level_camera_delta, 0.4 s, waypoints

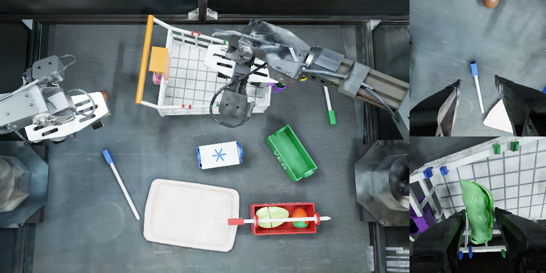R 84 742 237, 0 100 0, -97 0 26, 34. L -247 719 115, -1 100 2, 93 0 37, 42. Camera 862, 1 99 14, 100 -1 0

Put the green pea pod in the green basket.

R540448455499466499490 L515569447500490500488
